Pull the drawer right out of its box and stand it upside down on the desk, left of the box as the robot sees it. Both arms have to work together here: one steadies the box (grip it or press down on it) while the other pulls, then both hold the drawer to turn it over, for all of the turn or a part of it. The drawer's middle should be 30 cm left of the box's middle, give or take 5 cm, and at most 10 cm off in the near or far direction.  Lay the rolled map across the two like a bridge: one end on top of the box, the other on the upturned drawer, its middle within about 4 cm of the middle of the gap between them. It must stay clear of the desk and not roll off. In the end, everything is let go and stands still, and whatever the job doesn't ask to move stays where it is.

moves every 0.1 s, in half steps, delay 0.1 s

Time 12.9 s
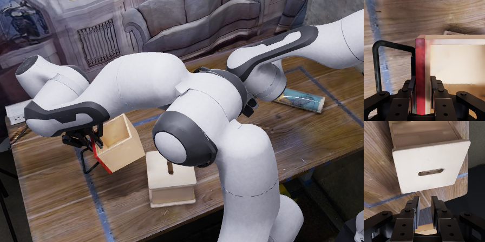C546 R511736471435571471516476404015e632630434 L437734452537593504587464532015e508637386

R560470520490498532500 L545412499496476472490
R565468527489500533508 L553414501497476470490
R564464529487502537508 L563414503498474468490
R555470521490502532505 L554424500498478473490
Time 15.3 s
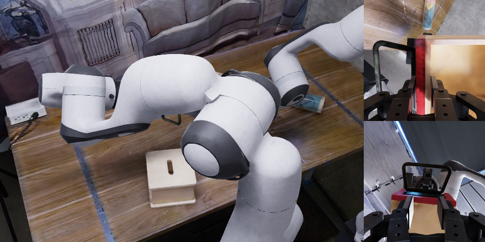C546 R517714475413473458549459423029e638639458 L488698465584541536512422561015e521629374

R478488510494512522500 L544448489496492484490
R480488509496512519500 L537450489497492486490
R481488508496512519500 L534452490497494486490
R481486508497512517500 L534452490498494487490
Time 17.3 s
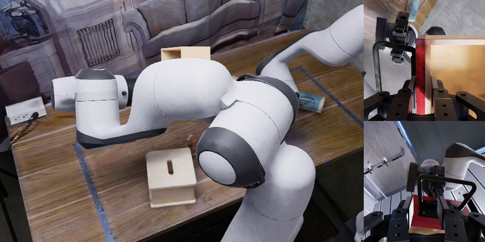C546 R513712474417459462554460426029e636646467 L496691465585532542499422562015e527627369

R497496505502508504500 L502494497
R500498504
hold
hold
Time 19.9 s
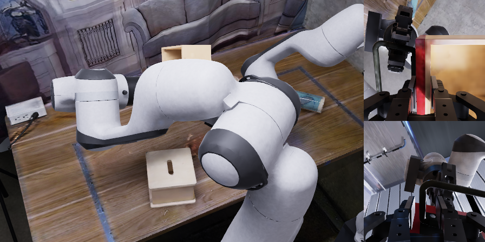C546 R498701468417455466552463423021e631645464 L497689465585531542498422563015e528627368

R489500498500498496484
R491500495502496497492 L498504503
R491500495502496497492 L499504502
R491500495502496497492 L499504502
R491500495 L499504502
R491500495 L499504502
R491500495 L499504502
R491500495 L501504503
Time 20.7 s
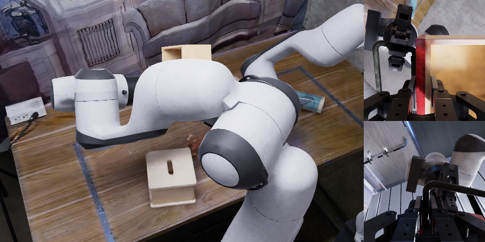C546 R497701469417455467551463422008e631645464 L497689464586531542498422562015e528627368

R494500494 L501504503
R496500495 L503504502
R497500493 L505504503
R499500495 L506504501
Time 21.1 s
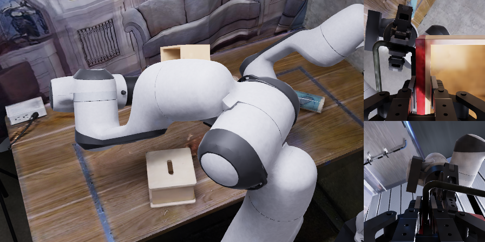C546 R496702469417455466551463423008e630645464 L496689464585531542497422562015e527627368

R499500495 L506504501
R499500495 L506504501
R499500495 L506504501
R499500495 L506504501
R499500495 L506502501
R499498495 L506502501
R500498493 L506502501
R500498493 L506502501
R500498493 L506502501
R500498493 L506502501
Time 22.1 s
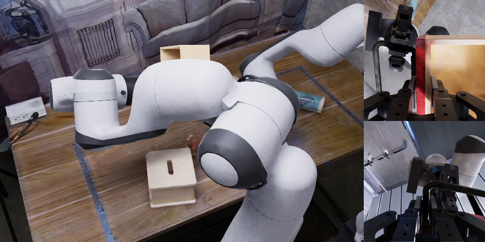C546 R496702469417456466551463423008e630645463 L496689464585531542497422562015e527627368

R500498493 L506502501
R500498493 L506502501
R500500493504498493492 L504504500502500492490
R500502493506498485492 L501506498506500485490
R498502492514498473492 L494508494514500473490
R499502490520498463492 L490510489519502460490
R501502487521498457492 L488510486523502453490
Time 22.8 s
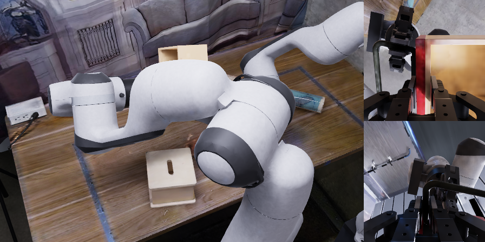C546 R496703470414464464549461422008e631642460 L495690465586525544493421560015e525628370

R502502485523500453492 L489512484525504450490
R503500483523500453492 L492512481525504450490
R504500481522500455492 L492512481525506450490
R504500481519500456492 L494512483525506450490
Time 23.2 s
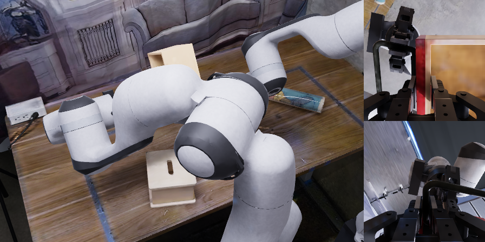C546 R495703470408489461540461417008e632635447 L491692464589500546474418550015e516631376

R502500480519500456492 L494514483524506452490
R500502481519500456492 L493516484524506452490
R497500482518498457492 L492516486524504452490
R494500483518498457492 L492516486524504452490
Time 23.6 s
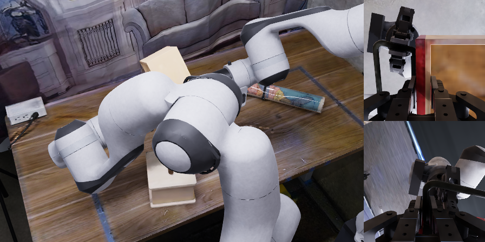C546 R496703470409517462530463412008e634630434 L489694462586474544454421541015e506637383

R492502481516498458492 L491516488523504453490
R490504482516498458492 L491518488523504453490
R490504482515498460492 L490520489525504454490
R487506483512498465492 L492518490522504459490
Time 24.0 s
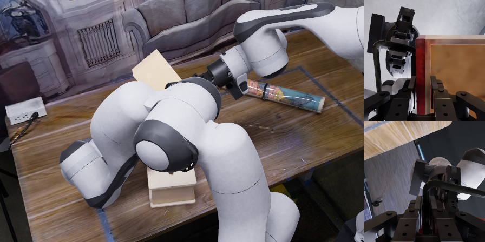C546 R496703469416542466521468408008e634629427 L487696460576449540436430532015e497644389

R487506483507498472492 L492516493518506466490
R489508484500498484492 L498512496512506479535
R489508487495498492492 L499506497506504490535
R489508487492498498492 L502504501504504498534
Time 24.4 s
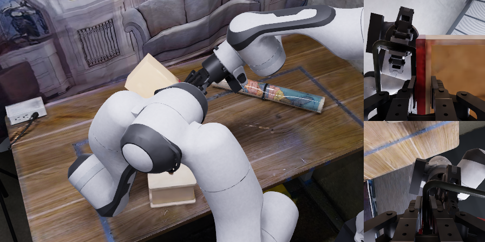C546 R495702468423557471517473405008e634628424 L486698459567434535426439527020e491651393

R495512497491500499492 L497500498503502499526
R500516504491500499492 L490500494502500501517
R503518511491500499492 L488502493502498501508
R503518511491500499492 L486502492
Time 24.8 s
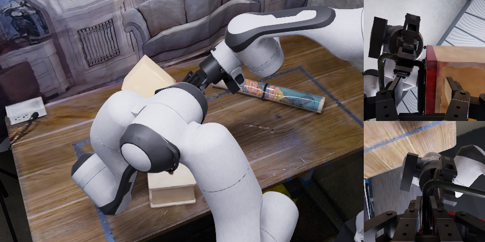C546 R494701465423557470518474405008e634628423 L488698460567433533425439528050e491651393

R503518511492500498492 L486502492
R503518511491500499492 L486502492
R503518511491502499492 L486502492
R503518511491502499492 L488502493
R503518511491502499492 L491504492
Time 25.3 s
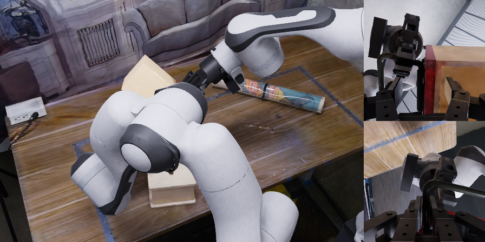C546 R494701466424557470518474405008e634628423 L487698460567433533426439527050e491651393

R504518509491502499492 L492504493
R504518509491500499492 L479520488
R504518509491500499492 L466536479
R504518509491500499492 L450554470
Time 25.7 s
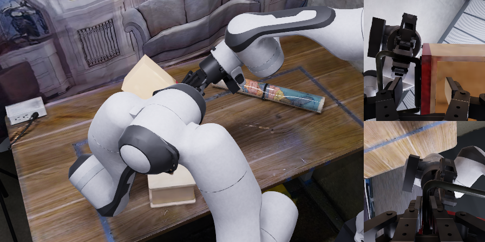C546 R494701466423557470518474405008e634628423 L485698459566433534425439526050e489652393

R504518509491500499492 L439568461
R504518509491500499492 L434574458501504503500
R504518509491500499492 L451558469501506503500
R503514507493500500492 L453550462500506507500
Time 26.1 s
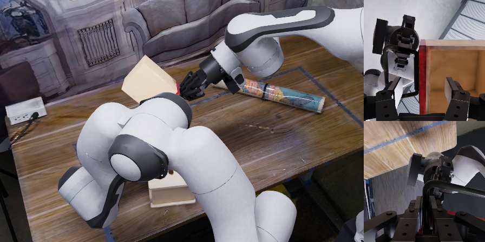C546 R494702466424557470517473405008e634628424 L476706455565433535424440525050e483659393

R501508503 L452544455502506513500
L446544447501504517500
R500496496 L457534455501504514500
R492502486500498496492 L454530449500504516500
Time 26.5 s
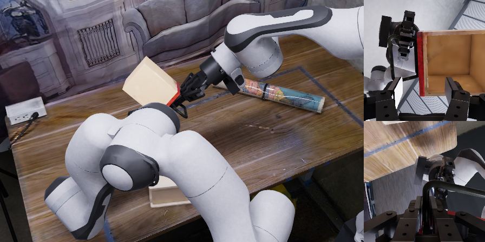C546 R494704467424557469516471406008e633629426 L469713449568436535427436525050e478665392

R485510479503498490492 L454530445499504521500
R478518471505498487492 L448530434499502525500
R478514478503500490492 L459524448499502521500
R470524468506500485492 L457522444499502521500
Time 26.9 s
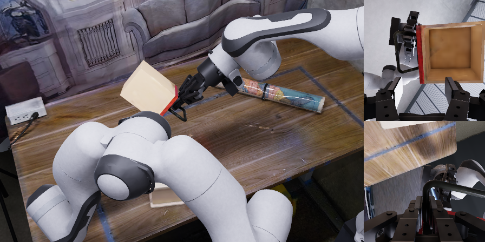C546 R493706465427561470516472405008e633629426 L461716441573442537432430525050e474668389

R463532464510502480492 L453524442498502522500
R454540456511502474492 L448528434499502525500
R460530462509500482492 L459524448499504521500
R456532460509500482492 L455524443499504521500
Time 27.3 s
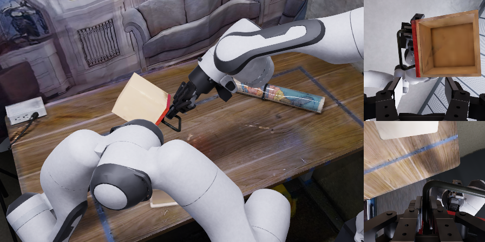C546 R489710460434571474513476404008e630630429 L454719433578450538439424524050e471670385

R457536463508502479492 L452526441498504522500
R452540460510502476492 L447530433499502525500
R458532468508502484492 L457524447499502521500
R456532464508502484492 L453524442499502521500
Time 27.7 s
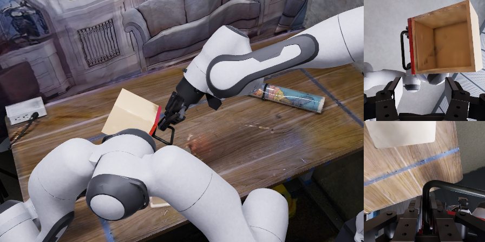C546 R484715453443579478510480403008e626632433 L447722425582458540447419523050e469673380

R456536464510502480492 L451526438498504522500
R452540460511502474492 L443530431498504527500
R462532466508500479492 L456524446497504521500
R459534464506500478492 L452522441497502524500
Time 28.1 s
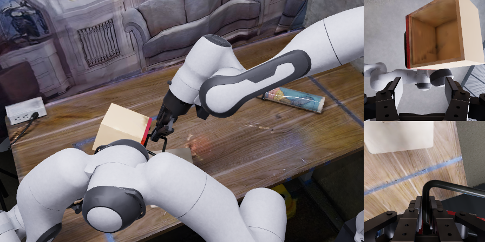C546 R479721447452586483508485401008e620635435 L440725416585467541455414523050e466677376

R457540463510500476492 L448522439498502527500
R452546460512500472492 L442524430498502531500
R458536465508500479492 L454520445497504524500
R454542463508500479492 L454516445496502526500
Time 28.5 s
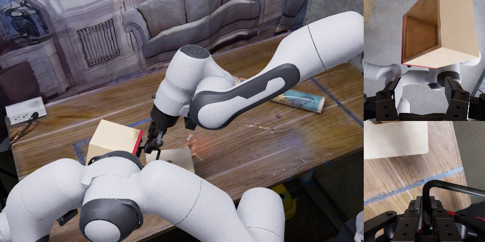C546 R474727441463592488506490401008e611640436 L432727408587477543465409523050e464681371

R452548464509500477492 L456514446496502530500
R448558462511500474492 L452514441496502535500
R442566456512500477492 L450508442495500539506
R439572454511500478492 L453504446494498541506
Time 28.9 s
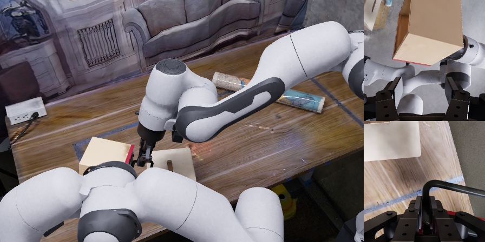C546 R469734435474596493505494400008e602647436 L426728400589488544476405522051e462683367

R439576459510500480492 L454504452493498543500
R442580465508500484492 L461498460493498543500
R443580471506500490492 L465490465493496543500
R445580474505500491492 L469484470493496543500
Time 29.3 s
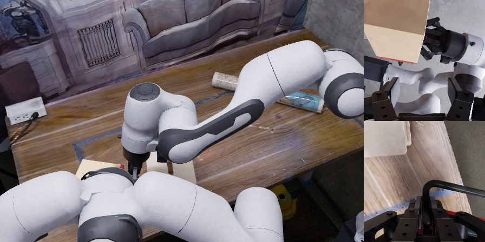C546 R463747428483598497505497400008e590657433 L420728393589504546493403523056e462683363

R450582479504500493492 L476474474493496543509
R451582480 L479468476493494543509
R454582480 L483464481492494542506
R454582480 L490464482493492540500
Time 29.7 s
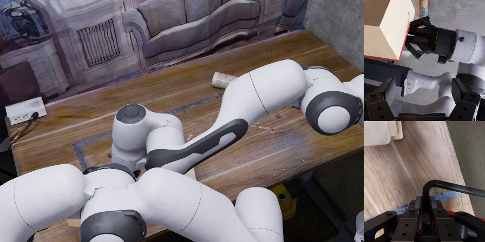C546 R457760424486599498505498400008e582669431 L416725389585521548511403524065e464677362

R452582478 L495464485494492541500
R452580478 L498464487495492539500
R457578482 L499460486495492544509
R463574487 L499456483495490548509
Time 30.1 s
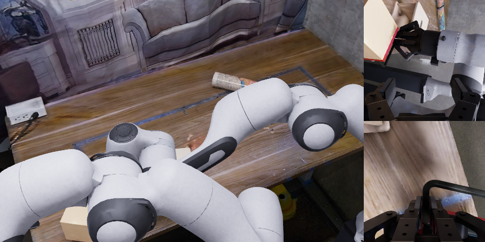C546 R453774421488599498505498400008e577680429 L412720387578538550528408526066e469667363

R469548493 L504464486496492537506
R474532496 L506460482495492539500
R478518498 L506462482496492542500
R484510500 L506472485496492535500
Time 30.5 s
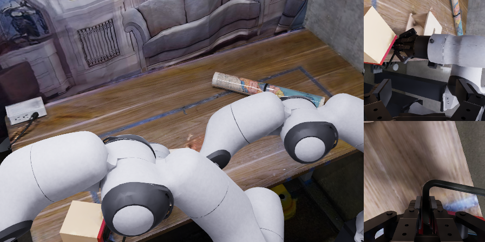C546 R451783420488599498504498400008e574688427 L410714385567553552545415529074e476657364

R487508499 L510472487497494533509
R489508498 L510474487498494531509
R489508498 L510480487497494528506
R492508498 L510480487498494527500
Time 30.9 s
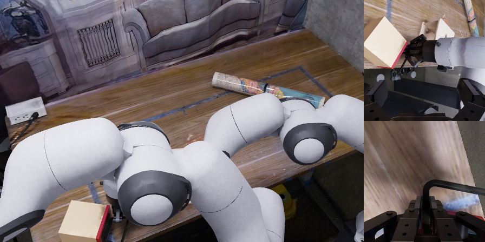C546 R450783420487599498504498400008e573689427 L408710383556564553557424531083e483649364

R492508498 L512486488498496520500
R492508498 L512486488498496520500
R492508498 L511488490498496520500
R492508498 L509486489497496521500
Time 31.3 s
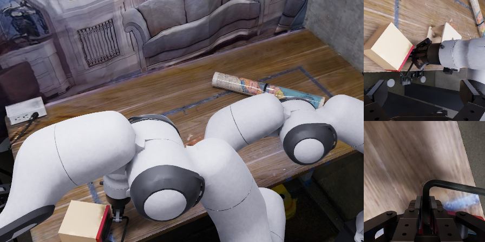C546 R450783420487599498504498400008e573689427 L407707382549568554563429532083e489644364

R492508498 L511488490496496519500
R492508498 L512490491496498514500
R492508498 L515496495497498510500
R494508499 L513500494499498506500
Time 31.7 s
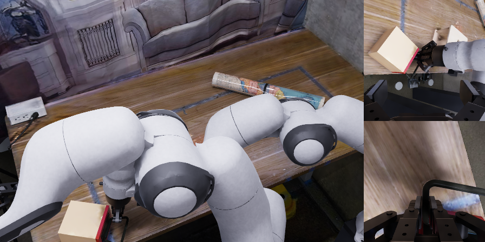C546 R450783420487599498504499400008e573689426 L407705381544572554567434533083e492642364

R497508498 L512502496
R498508499 L510502494
R500508500 L510502494497500505500
R500508500 L509500493497498505500
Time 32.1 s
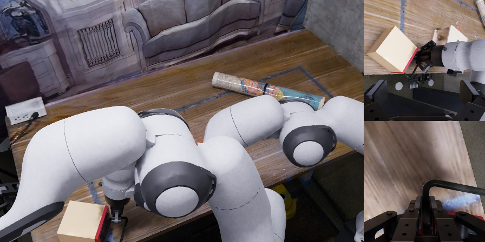C546 R449783420486599499504499400008e573690426 L407706381544572554567434533083e493641364

R500508500 L509500493497498505500
R500508500 L509500493497498505500
R500508500 L509500493497498505500
R500508500 L508500495497498505500
R500508500 L509498496
R500508500 L508496498
R503508499 L508498498
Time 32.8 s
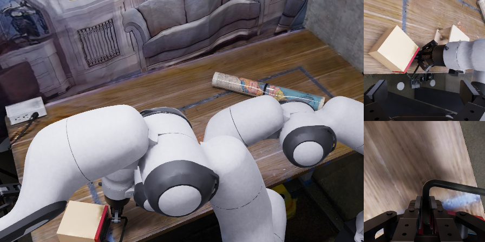C546 R449783420486599499504499400008e573690426 L408706381543573554568435534083e494640364

R503508499 L505500499
R503508499 L504500498
R503508499
R503508499
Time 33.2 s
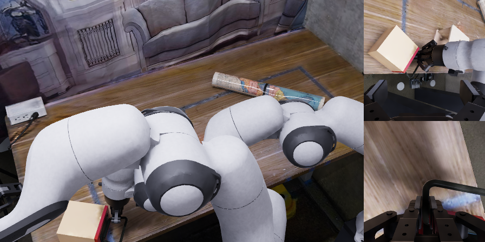C546 R449783420486599499505499400008e573690426 L408706381543573554568435534083e495640363

R503508499
R503508499
R503508499
R503508499
R503508499
R503508499
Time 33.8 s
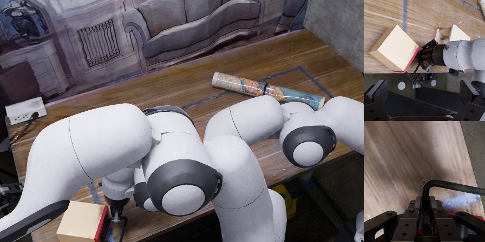C546 R449783420486599499505499400008e573690426 L408705380542573553568436534083e495639364

R503508499
R503508499
R503508499
R503508499500500500522
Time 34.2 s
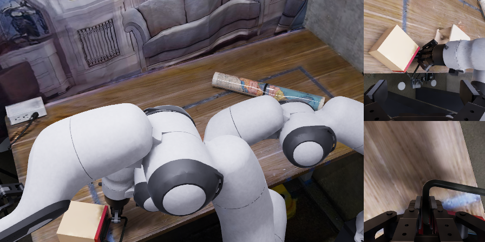C546 R449783420486599499505499400008e573690426 L408705380542573553568436534083e495639363

R503508499500500500522
R503506499500500500520
R503500499500500500512
R503492499
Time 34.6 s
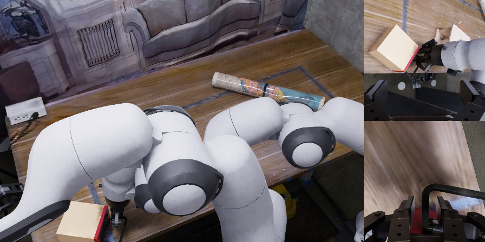C546 R449785420486599499505499400028e573691426 L408705380542573553568436534083e495639363

R502488501
R503486499
R503486499
R503486499
R504486500
R503486502
R503486502
R506468501
R509450501
R513418501
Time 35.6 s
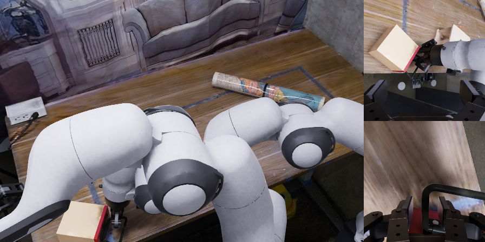C546 R448785420485599499505499400030e573691426 L408705380542573553568436534083e495639363

R521390501
R535370504
R553360508498502492500
R582360523497506489514
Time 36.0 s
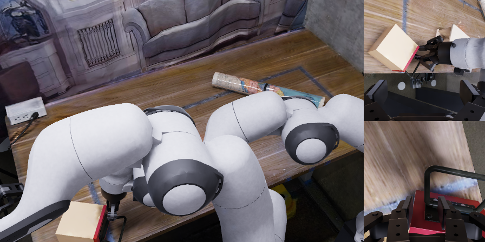C546 R446773421482598500505501400030e574685426 L408705380542573553568436534083e495639363

R604362536494508487514
R599402529494508487518
R607428536494508487510
R610452538494508487507
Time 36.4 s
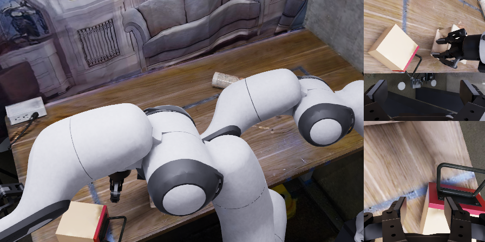C546 R451756427483598502502502400047e580672429 L408705380542573553568436534083e495639363

R615462541494508487500
R599468529493506489500
R599472533493506491500
R601476537492504493500
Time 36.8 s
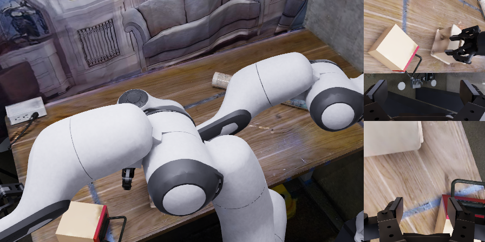C546 R460752435486599502497502400051e586663432 L408705380542573553568436534083e495639363

R608480546492504493500
R594482533492502493500
R597484537493502496507
R600484539493502496507
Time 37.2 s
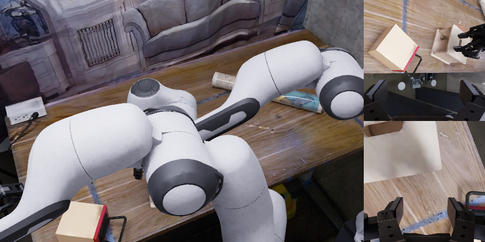C546 R468751444488599502493501400052e591657435 L408705380542573553568436534083e495639363

R608486546493502496505
R595486536494500494500
R597486540494500494500
R599488541494500494500
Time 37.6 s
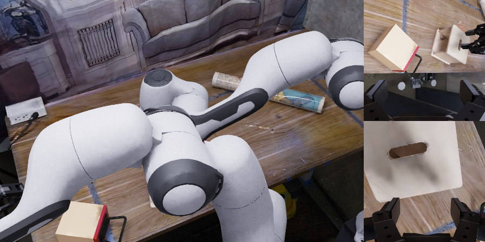C546 R476750452489599502490501400058e597652437 L408705380542573553568436534083e495639363

R605488546493502496500
R591490535495502497500
R596488539495502497506
R597490540496502495506
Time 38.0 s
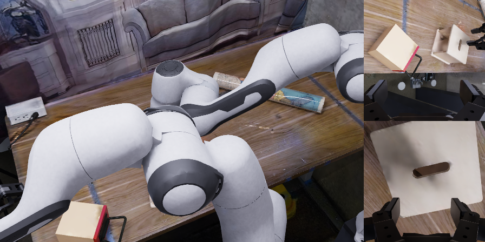C546 R484750461490599502488500401059e602648439 L408705380542573553568436534083e495639363

R605490546496502495500
R592490534495500497500
R594490538495502497500
R597490540495502497500
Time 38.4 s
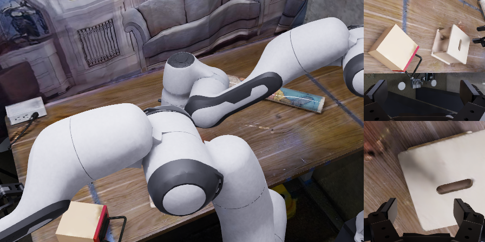C546 R492750470491600502485501401064e606645440 L408705380542573553569436534083e495639363

R603490545495502497500
R591490531495502497500
R592490534495502497507
R593492535495502497507
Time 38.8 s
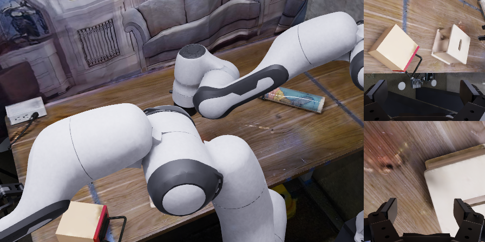C546 R501750479492600502483501402066e610642441 L408706380542573553569436534083e495639364

R601492542493504496500
R588492529492502498500
R590492533494502499500
R592492534494502499500
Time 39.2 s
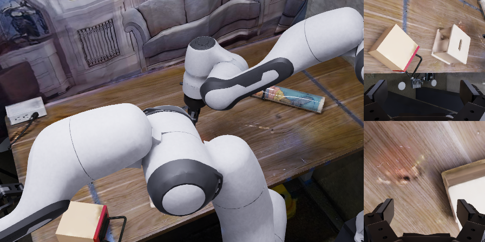C546 R509750488493600502480501402071e614640442 L408706380542573553569436534083e495639364

R599492538495504497500
R587492526494502499500
R589492527494502499506
R589494530494502499506
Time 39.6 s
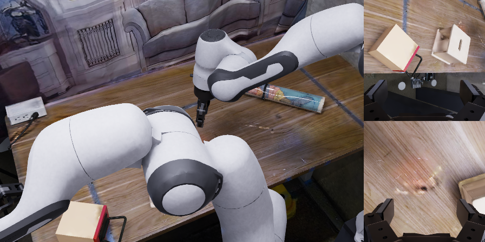C546 R517749497494600502477501403072e617639443 L408706380542573553569436534083e495639364

R597494537494504499500
R583494524494502499500
R585494525494502499500
R587496526494504499500
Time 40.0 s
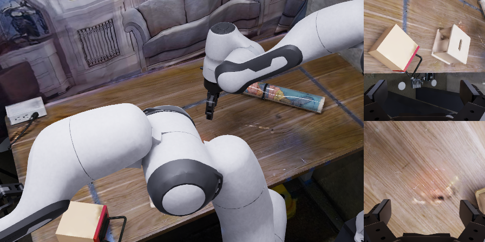C546 R525750506495600503475502403077e619638444 L408706380542573553569436534083e495639364

R593496532492504498500
R581496520493502500500
R582496523491502499505
R585498525491502499505
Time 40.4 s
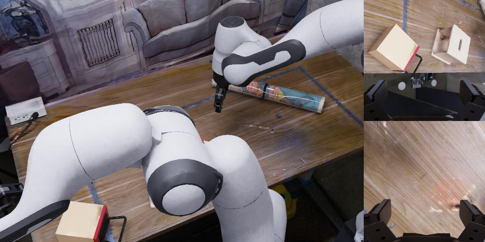C546 R534750515496600503472502404078e622638446 L408706380542573553569436534083e495639364

R591498531491504499500
R579498517491502499500
R580500518491502499500
R581504520491502499500
